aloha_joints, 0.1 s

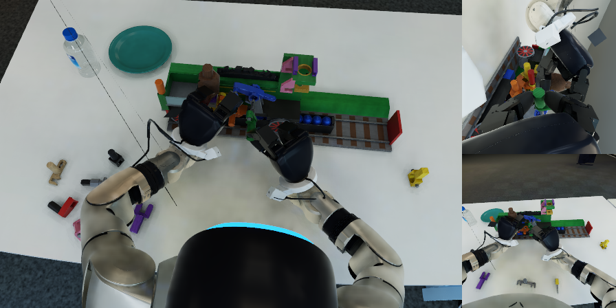R joints -28 -29 60 17 -44 -2 -72, 330 11 121, 58 80 -19, -2 24 97, 14, tips -14 70 130, -14 92 128, -51 38 63. L joints -38 34 -65 27 33 8 78, 388 57 138, 81 -52 -28, 5 -41 91, 13, tips 3 70 124, 4 89 130, 43 37 57. Camera -4 10 699, 44 6 -90, 14 -99 0
[-0.668, 0.588, -1.134, 0.466, 0.582, 0.146, 1.361, 0.13, 0.003, 0.070, 0.124, 0.004, 0.089, 0.130, 0.043, 0.037, 0.057, -0.490, -0.510, 1.052, 0.302, -0.770, -0.031, -1.256, 0.15, -0.014, 0.070, 0.130, -0.014, 0.092, 0.128, -0.051, 0.038, 0.063]

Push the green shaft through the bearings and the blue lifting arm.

[-0.668, 0.588, -1.134, 0.466, 0.582, 0.146, 1.361, 0.00, 0.003, 0.070, 0.124, 0.004, 0.090, 0.130, 0.043, 0.037, 0.057, -0.532, -0.494, 1.049, 0.377, -0.760, -0.093, -1.273, 0.00, -0.014, 0.069, 0.130, -0.014, 0.092, 0.128, -0.051, 0.038, 0.063]
